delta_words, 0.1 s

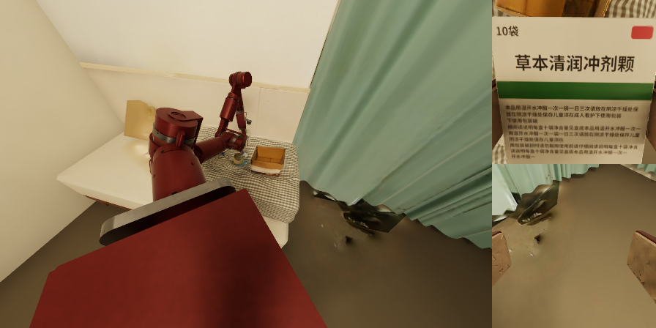R 711 639 -156, 70 60 38, 48 0 -88, 74. L 1 489 709, 19 97 -16, 1 -16 -99, 66. Base. Head 63 45. Camera 794, 2 73 68, 100 -2 0

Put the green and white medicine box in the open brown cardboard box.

R right 0 tipaway 0 L right 38 down 23 away 2 cw 2 tipright 1 close 41 B500500503 E499500
